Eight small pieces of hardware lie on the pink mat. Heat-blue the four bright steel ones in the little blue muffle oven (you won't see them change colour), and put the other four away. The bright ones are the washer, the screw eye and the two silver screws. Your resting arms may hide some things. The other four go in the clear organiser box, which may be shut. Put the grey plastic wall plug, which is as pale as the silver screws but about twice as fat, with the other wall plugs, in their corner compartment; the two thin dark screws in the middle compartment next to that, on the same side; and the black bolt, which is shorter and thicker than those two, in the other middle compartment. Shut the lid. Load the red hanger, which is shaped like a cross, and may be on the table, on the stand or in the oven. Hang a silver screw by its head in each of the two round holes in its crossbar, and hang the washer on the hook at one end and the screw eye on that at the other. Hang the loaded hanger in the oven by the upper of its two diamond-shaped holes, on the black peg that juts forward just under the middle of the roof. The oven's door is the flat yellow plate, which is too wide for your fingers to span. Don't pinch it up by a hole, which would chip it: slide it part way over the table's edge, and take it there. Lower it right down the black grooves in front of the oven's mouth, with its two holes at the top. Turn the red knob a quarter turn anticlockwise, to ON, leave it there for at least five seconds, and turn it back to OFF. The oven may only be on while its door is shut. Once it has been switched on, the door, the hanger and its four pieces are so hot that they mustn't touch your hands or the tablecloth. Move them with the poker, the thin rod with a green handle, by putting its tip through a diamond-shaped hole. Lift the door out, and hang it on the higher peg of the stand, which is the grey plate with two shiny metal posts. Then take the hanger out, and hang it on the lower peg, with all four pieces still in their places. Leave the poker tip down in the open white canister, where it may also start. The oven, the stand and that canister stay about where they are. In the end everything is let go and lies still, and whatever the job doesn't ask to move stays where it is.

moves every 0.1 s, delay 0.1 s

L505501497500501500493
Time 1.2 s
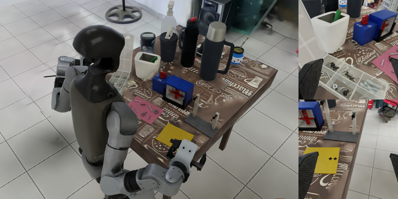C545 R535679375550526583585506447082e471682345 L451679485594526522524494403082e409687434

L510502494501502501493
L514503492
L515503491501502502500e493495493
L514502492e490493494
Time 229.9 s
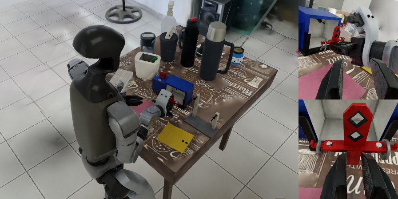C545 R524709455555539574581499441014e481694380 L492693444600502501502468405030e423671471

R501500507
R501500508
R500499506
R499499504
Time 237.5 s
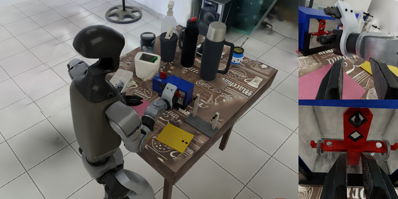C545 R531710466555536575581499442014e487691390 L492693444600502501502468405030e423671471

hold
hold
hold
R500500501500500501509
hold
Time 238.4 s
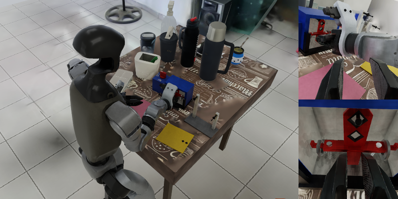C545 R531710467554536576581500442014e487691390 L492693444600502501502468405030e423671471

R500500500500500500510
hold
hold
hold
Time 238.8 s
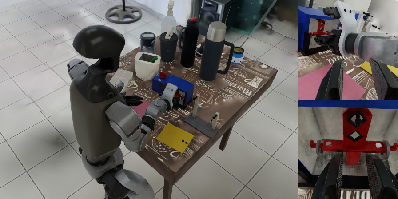C545 R531710467554536576581500441024e487691390 L492693444600502501502468405030e423671471

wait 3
R496500495
R492500489
R490500485
R489500485
R492499490
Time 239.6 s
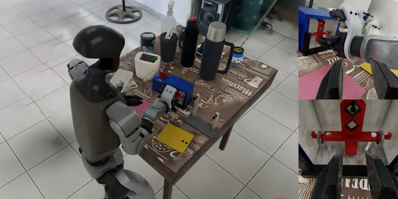C545 R529710463555536576581502441024e485692387 L492693444600502501502468405030e423671471

R493500491
R494501491
R495502493e498501493 Le500500500
R496502494
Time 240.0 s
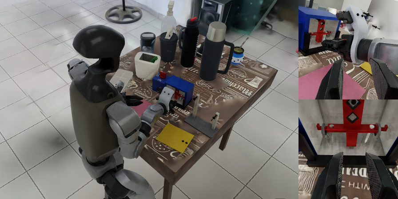C545 R527710460555535576581501441024e483693384 L492693444600502501502468405030e423671471

R495503494
R494503493
R495503493
R495503493
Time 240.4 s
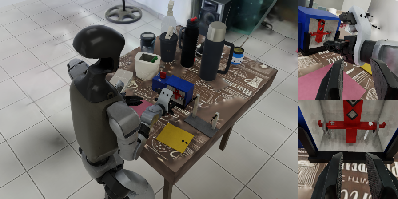C545 R526710459555535576581501441024e482693382 L492693444600502501502468405030e423671471

R495503493
R495503494
R497503496
R497503497
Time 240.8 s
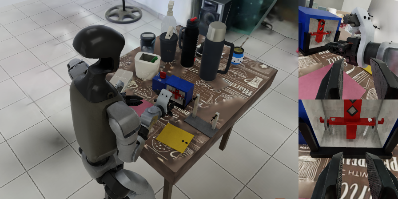C545 R525710457555535576581501441024e481694380 L492693444600502501502468405030e423671471

R498503497
R498503497
R499504497
R499504497
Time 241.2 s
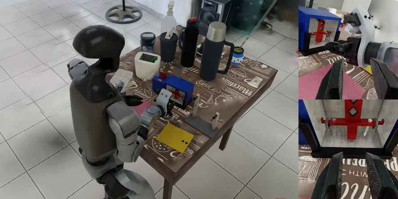C545 R525709457555535576581501441024e481694380 L492693444600502501502468405030e423671471

R499504498
R499504498
R499504498
R499504498
R499504498
R499504498
R499504497
R499504498
R499503498
R499502499
R499502499
R499502499
R499502499
R499502499
R499502499
R499502499
hold
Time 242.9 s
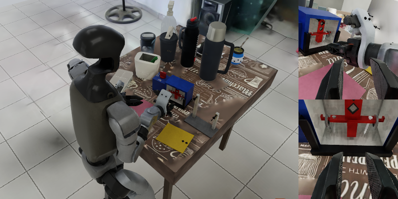C545 R524710457555536576581501441024e481694380 L492693444600502501502468405030e423671471

hold
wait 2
R502499494 L501501499501501501500
R503498488501501501500 L502501498502502503500
R504496485 L503502497502503504500
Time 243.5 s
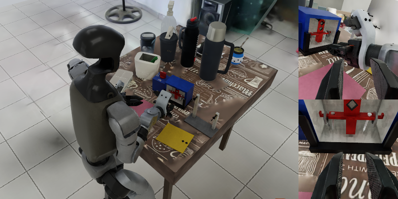C545 R524711455555536575581500441024e481694379 L492693443600502501501468405030e423671471

R505494485 L503503497502503504500
R505494485502500502500 L503503497502503504500
R505495484503500502500 L502503497502503504500
R505495484504501503500 L502503497503503504500
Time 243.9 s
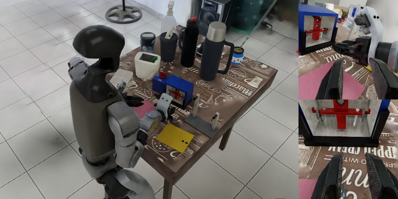C545 R525710450554536576581501441024e480694374 L493694442600506497499471404030e424670472

R506495484504501503500 L503503497503503504500
R506492485504501502500 L503503497503503504500
R506493484504501502500 L503503497502503504500
R506494484504501502500 L503503497502503504500
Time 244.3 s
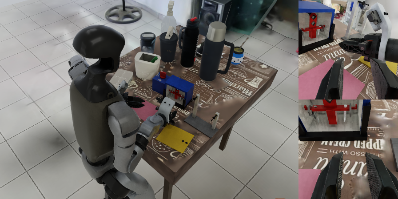C545 R526709444554536576580505441024e479694370 L494695441599511494497474404030e425668473

R506494484504501502500 L503503497502503504500
R506493485504501502500 L503503497503503504500
R506493484504501502500 L503503497503503504507
R506494483505501503500 L503503497503503504507
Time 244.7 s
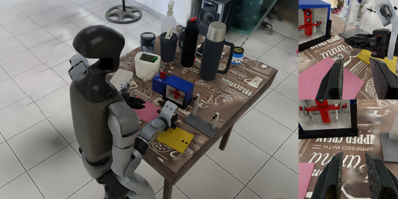C545 R527708439553535577580510440024e477693366 L495696440598516490494476403031e426667474

R507494483505502503500 L503503497502503504500
R507494483505502503500 L503503497502503504500
R507494483505502503500 L503503498502503504500
R507494483505501503500 L503502498503503504500
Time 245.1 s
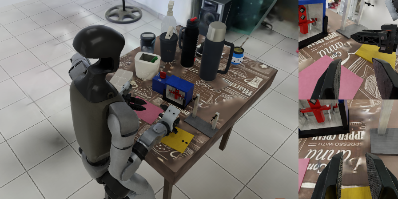C545 R529708433553534578578516440024e476692362 L496697438597520487491479403036e427666475

R507493483505501503500 L503502498503503504500
R507494482504501502500 L503502497503503504500
R507494482505502503500 L503503497502503504500
R507494482505502503500 L503503497503503504500
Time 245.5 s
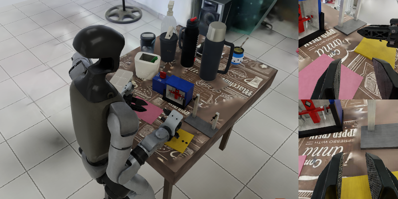C545 R530707428552533579577521440024e474690359 L497698437595525484488482402036e428664476

R507494482506502503500 L503503497503503504500
R507495481506502503500 L503502497503503504500
R507495481506502504500 L503502497502503505500
R508497480505502504500 L503502497502503505500
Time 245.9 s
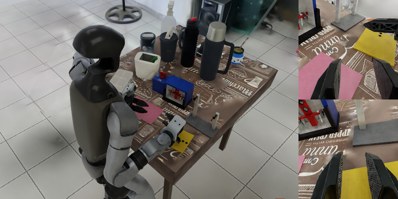C545 R531706422552530580575529441024e473689356 L498699436593531481486484402036e430663476

R507496480505502504500 L503502497503503504500
R507497483504502503500 L503502498503503503500
R507497483504503503500 L504502497503503503506
R507498482505503504500 L504502496502504504506
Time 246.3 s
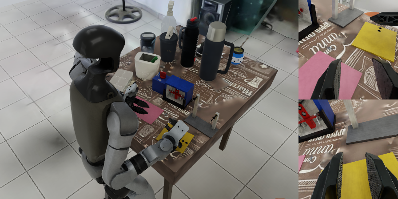C545 R532705417551529581573535441024e472688353 L498700435591536479483487402038e432662477

R507498480505503505500 L505502495503504505500
R507498479506503505500 L505502496503504505500
R507498479506503505500 L504502496503504505500
R508497479506503505500 L505502497503504504500
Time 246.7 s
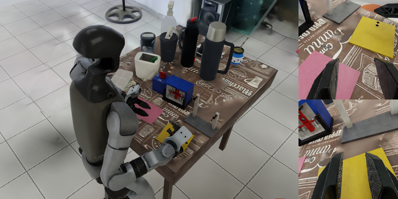C545 R533705412551526582569543442024e471687352 L500701434587542476479489403042e435661478

R508498478506503505500 L506502495503505505500
R508499478506503505500 L506502495504505505500
R507500478506503506500 L506502495504505505500
R507499478507503506500 L506502495504504505500
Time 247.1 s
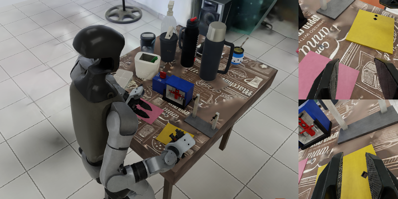C545 R535705407551523583565552445024e471686350 L501703432583549473473492404042e438659478

R507499478507503506500e499498498 L506502496504504505500
R507500477507503507500 L506502496504505506505
R507501477507504507500 L507502496505505506505
R507501477508504508500 L508503496505505507500
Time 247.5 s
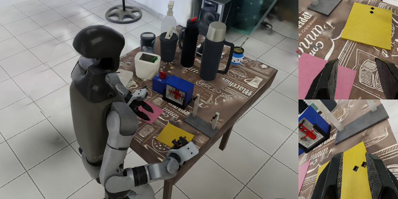C545 R536706401551521584560561448024e471685349 L502704430577556470468494406045e443658479

R508500477508504507500 L508504497505505507500
R507499482506503505500 L507502499504503504500
R507499482506503505500 L507502498504503505500
R507500481507504507500 L509501497505504505500
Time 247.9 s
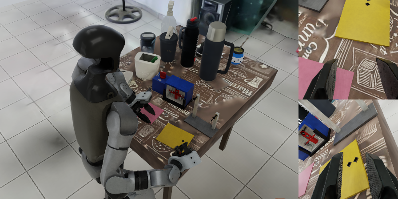C545 R537707396551518584553570452024e472685348 L503706427570564468462496408046e449656478

R508500478509504508500 L511502497506506507500
R508499480508504507500 L509502498505505506500
R508500480509504507500 L509502498505504506500e515496495
R508501480510505508500 L509502497505504506500
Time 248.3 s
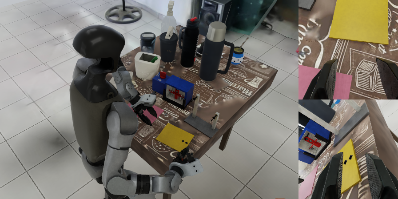C545 R538709391551516584545579458024e473684347 L505708425562571467455497411046e455654477

R508502478510505509500 L511500497505505506500
R507499482508505506500 L510498500504503503500
R507499483508504506500 L509498500503502503500
R507499484508505506500 L509498499503502502500
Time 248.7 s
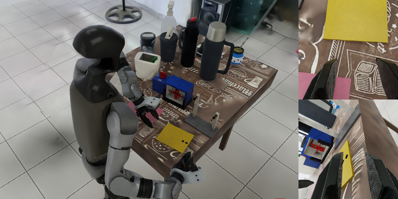C545 R539711387552512584535587466024e475684347 L506710424554578467450498414046e460653475

R507501483509505507500 L510497498503503502500
R507500484508505506500 L510497499502502502500
R507500484508504506500 L509497500502501501500
R507499485508504506500 L509496500502500501500
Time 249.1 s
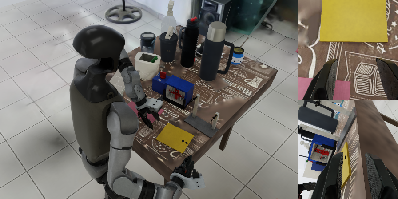C545 R539713384554509584526593473024e478684347 L506711423549581467446498416046e464652473

R507499486507505505500 L509495500501500500500
R506499487507505505500 L509495500501500500500e503503498
R506498487506504504500 L509494500501501499500e501504499
R506497489505504502500 L509494500
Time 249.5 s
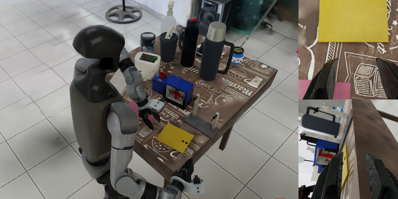C545 R540714382555507583518596480024e480684347 L507712422545583468445498416046e465652472

R506498489505504502500 L509493501
R506498490506504503500 L508494501
R505500489506504505500 L507494500
R505499490506504505500 L507494500
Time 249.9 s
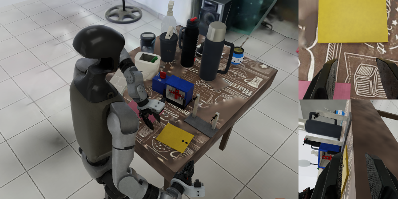C545 R540715381556505582513598486024e482684347 L507712422545584468444498417046e465653472

R505499490506504505500 L508494501
R505499490507504505500 L508493500
R505500490507504505500 L508493500
R505500491507504505500 L507494500e499505500
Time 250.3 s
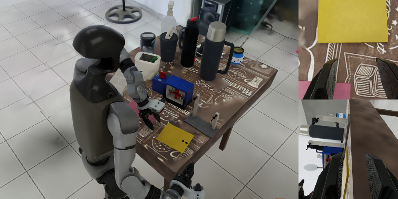C545 R541717380558503582505600492024e484685348 L507712422545584468444498417046e465654472

R505499491506504504500 L507494501e498506500
R504499491506504504500 L508493501
R504498492504503502500 L510492502501499497500
R504497493502503501500 L509493502
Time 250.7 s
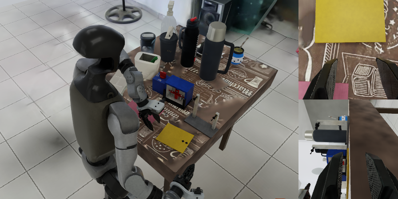C545 R541718379559501581499600499024e486685349 L507712421544584467444497417046e464655472

R504496493 L508493501
R505496493 L508493501
R505495493501503499500 L508493501
R505496492500503499500 L508493501
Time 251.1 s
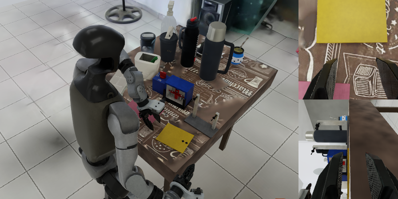C545 R541718380559501581498600500024e487685349 L507712422544584468444498417046e464655472

R505495492500503499500 L508493501
R505495493500503498500 L508493501
R505494493501503498500 L508493501
R505495492501503498500 L508493501
R505495492501503499500 L505495500
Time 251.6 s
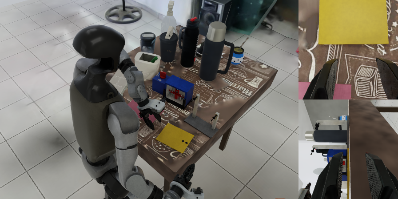C545 R541718380559501581498600500024e487685349 L508711422545583468444499417046e465655472

R504497492500503499500 L503497500
R504496492 L501498500
R505496493
R505496493
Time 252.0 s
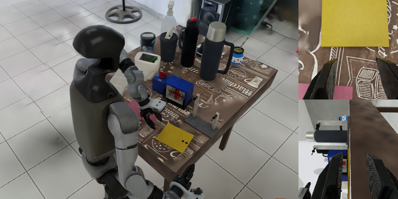C545 R541718380559501581498600500024e487685349 L508710422546583468445499417047e465655472

R505496493
R504496492
R504496492
R505496493
R505496493
R505496493
R504496492
R504496492
R505496493
R505496493
R505496492 L501506500
R504496492 L502512500
R504496492 L502514500
R505496493 L502513500
R505496493 L501513500
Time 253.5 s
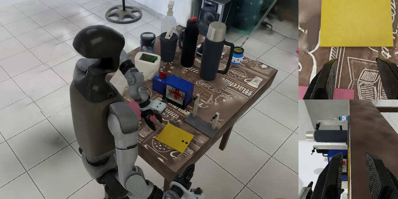C545 R541718380559501581498600500024e487685349 L509713422546583469445499417047e465657471

R505496492500503499500 L501512499
R504496492500503499500 L500511499
R505496492500503499500 L504507497
R505495493501503499500 L508504495
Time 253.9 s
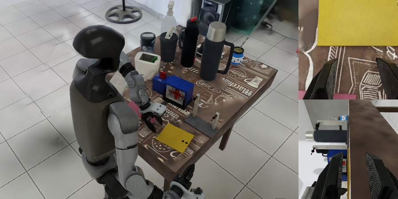C545 R541718380559501581498600500024e487685349 L509716422547583469445499416047e465659470

R505496492501503499500 L511503492
R505496492501503499500 L512503492e509507491
R504496492500503499500 L508503495e505507493
R504496493 L509503496
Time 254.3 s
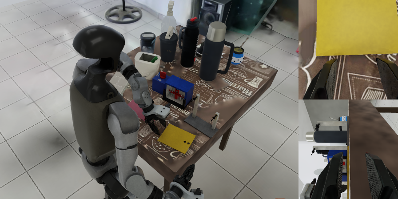C545 R541718379559501581498600500024e487685349 L513717419547582468445500417047e468660468

R505495493 L510503494
R505496493500503499500 L513503492
R505496493500503499500 L508503495
R505495493501503498500 L508503496
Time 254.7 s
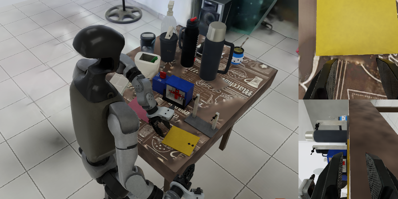C545 R541718380559501581498600500024e487685349 L518717416547582468445500417047e471661465

R505495492501503498500 L510503495
R504496492501503499500 L512503493
R504497492 L508503495
R504496493 L508503495
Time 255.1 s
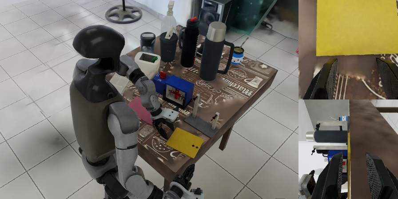C545 R541718380559501581498600500024e487685349 L521717414548582468445500417047e474661461

R504496493 L510503494
R504496493 L512503492
R505496493500503498500 L508503495
R505496493500503499500 L508503496
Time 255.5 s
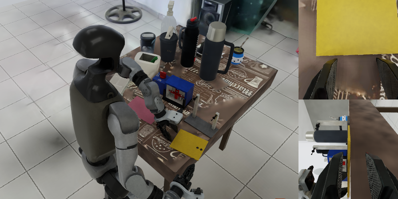C545 R541718380559501581498600500024e487685349 L525717411547582468445500417047e477661458

R504496492 L509503495
R504496493 L507503496
R505495493501503498500 L506503498
R505495492501503498500 L506503497
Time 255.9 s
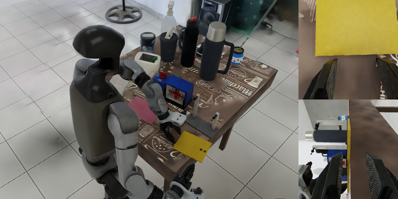C545 R541718380559501581498600500024e487685349 L528717409547582468445499416047e479661454

R505496492501503499500 L505503498
R504497492 L502503500
R504496493 L496491503
R504496493 L492479505
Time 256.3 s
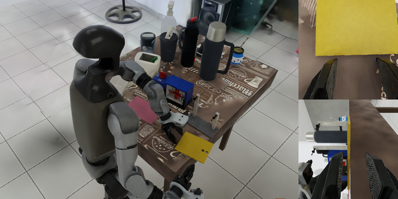C545 R541718379559501581498600501024e487685349 L530716409547582468445499416047e479660453

R505496493 L490474503e495494513
R505496493 L491476499e495498509
R504496493 L495486498
R504496493 L498494499
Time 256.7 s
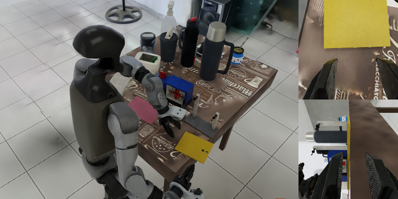C545 R541718379559501581498600501024e487685349 L527709411547583469445500417047e478658457

R504495493 L499499498
R504496493
R505496493
R505496493
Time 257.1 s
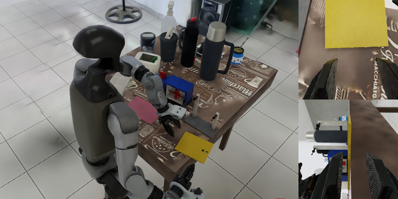C545 R541718380559501581498600501024e487685349 L527708411547583469445500417047e478658457

R504497492
R504496493
R504496493
R504496493
R504496493
R505496493
R505496494
R504496494
